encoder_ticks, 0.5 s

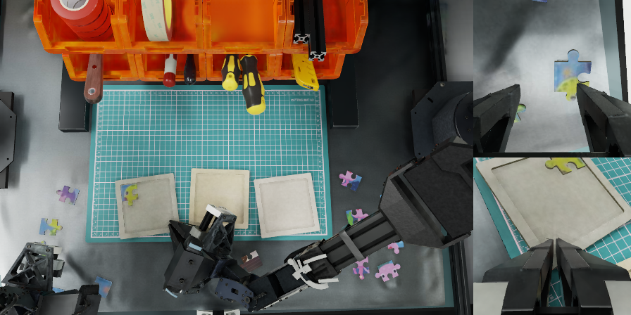R joints 34 45 -7 -73 57 101, -163 76 18, 52 67 -53, 85 -45 27, 0. L joints -56 8 33 1 51 -44, -262 287 29, 2 1 -100, -98 21 -1, 42. Camera -186 -10 790, 19 -3 -98, -2 -100 3
2434,2562,1972,1218,2698,3193,0,1416,2137,2425,2059,2624,1547,42

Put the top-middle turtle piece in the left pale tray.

2437,2562,1976,1224,2692,3192,0,1383,2162,2411,2055,2608,1533,41
